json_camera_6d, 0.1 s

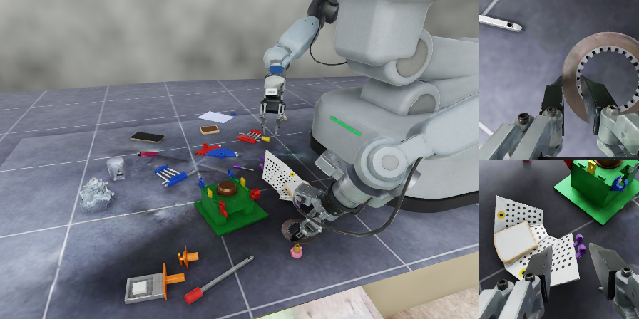R 105 -94 1040, -13 95 -28, -98 -9 15, 37. L 137 191 738, -42 62 66, 56 -39 73, 17. Camera 584, 0 -88 -48
{"right": {"position": [0.105, -0.094, 1.040], "rotation": [-0.118, -0.297, -0.948, -0.985, -0.088, 0.150], "gripper": 0.037}, "left": {"position": [0.137, 0.191, 0.738], "rotation": [-0.713, -0.675, 0.189, 0.564, -0.392, 0.727], "gripper": 0.017}}

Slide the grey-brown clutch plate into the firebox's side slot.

{"right": {"position": [0.105, -0.094, 1.040], "rotation": [-0.117, -0.296, -0.948, -0.985, -0.088, 0.149], "gripper": 0.036}, "left": {"position": [0.148, 0.173, 0.777], "rotation": [-0.696, -0.690, 0.201, 0.585, -0.381, 0.716], "gripper": 0.000}}
